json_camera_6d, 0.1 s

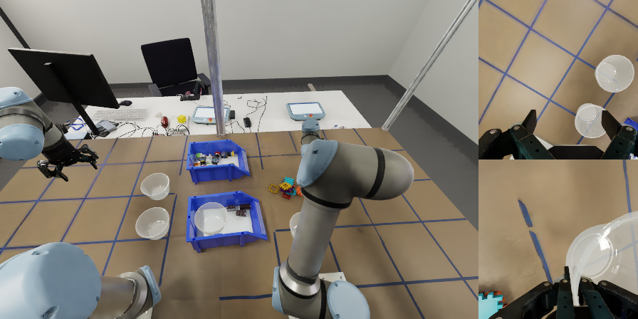R 411 63 1060, 32 69 65, 92 -8 -37, 8. L -565 52 705, -2 64 76, 82 -43 38, 90. Camera 901, 0 -68 -74
{"right": {"position": [0.411, 0.063, 1.060], "rotation": [0.207, -0.721, 0.661, 0.924, -0.077, -0.373], "gripper": 0.008}, "left": {"position": [-0.565, 0.052, 0.705], "rotation": [-0.578, -0.630, 0.518, 0.816, -0.432, 0.384], "gripper": 0.090}}

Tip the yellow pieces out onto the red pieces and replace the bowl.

{"right": {"position": [0.411, 0.072, 1.069], "rotation": [0.207, -0.720, 0.662, 0.925, -0.077, -0.373], "gripper": 0.010}, "left": {"position": [-0.565, 0.052, 0.705], "rotation": [-0.578, -0.631, 0.518, 0.816, -0.432, 0.384], "gripper": 0.090}}
